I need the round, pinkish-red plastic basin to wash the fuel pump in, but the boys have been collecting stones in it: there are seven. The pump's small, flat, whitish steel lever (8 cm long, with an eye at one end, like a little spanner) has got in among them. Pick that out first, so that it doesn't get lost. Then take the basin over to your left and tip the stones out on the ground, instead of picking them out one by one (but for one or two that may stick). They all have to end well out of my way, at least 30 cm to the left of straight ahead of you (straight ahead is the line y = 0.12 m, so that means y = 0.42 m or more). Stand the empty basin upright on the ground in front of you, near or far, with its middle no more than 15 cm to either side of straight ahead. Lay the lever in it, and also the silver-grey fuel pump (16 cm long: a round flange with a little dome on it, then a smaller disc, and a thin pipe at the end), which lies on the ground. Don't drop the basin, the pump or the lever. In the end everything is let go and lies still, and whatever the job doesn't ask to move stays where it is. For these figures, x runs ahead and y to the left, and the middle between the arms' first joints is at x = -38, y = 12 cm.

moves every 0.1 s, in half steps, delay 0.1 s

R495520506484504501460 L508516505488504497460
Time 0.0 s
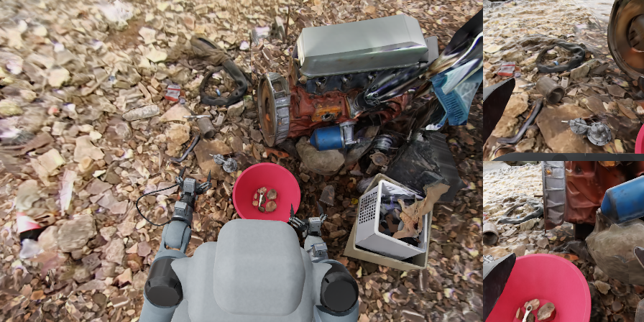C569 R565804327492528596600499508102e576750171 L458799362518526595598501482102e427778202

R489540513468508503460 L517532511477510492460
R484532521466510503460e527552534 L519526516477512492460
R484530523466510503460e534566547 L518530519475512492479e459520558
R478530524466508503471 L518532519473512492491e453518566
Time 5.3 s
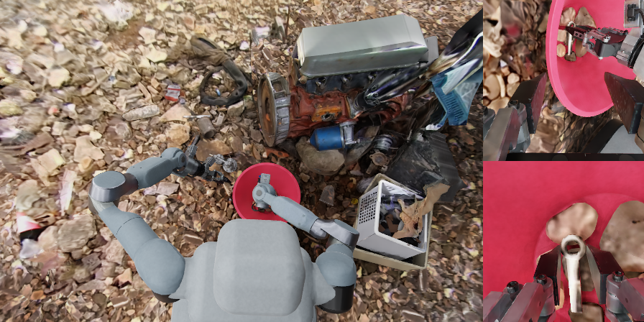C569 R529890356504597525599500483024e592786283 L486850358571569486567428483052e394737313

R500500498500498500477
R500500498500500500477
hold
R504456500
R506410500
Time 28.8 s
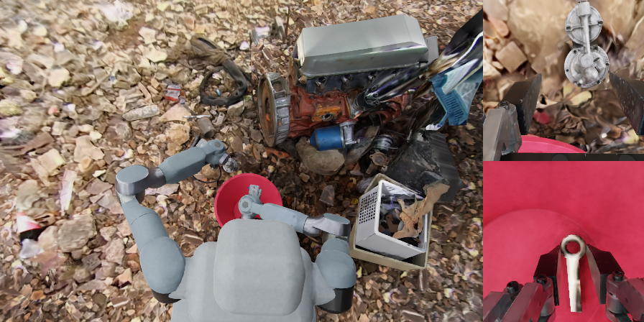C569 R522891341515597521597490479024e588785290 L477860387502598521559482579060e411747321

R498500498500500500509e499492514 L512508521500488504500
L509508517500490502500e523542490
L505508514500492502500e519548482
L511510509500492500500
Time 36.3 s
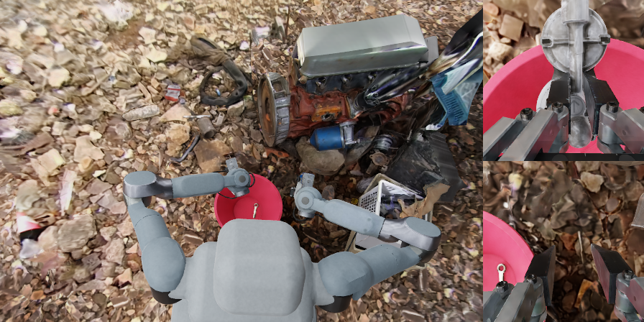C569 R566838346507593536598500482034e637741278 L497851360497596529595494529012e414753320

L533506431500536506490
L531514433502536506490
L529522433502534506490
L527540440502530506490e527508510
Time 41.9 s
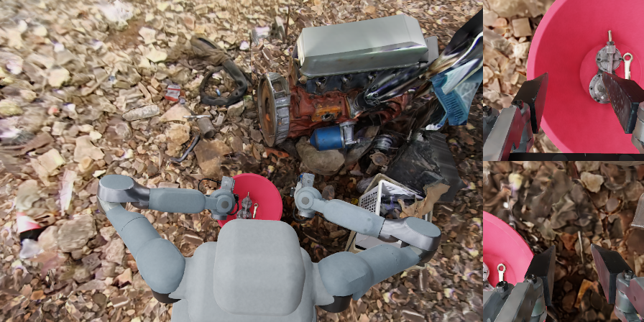C569 R566838346507593536598500482034e637741278 L489840341505594533598501481048e398742314

done
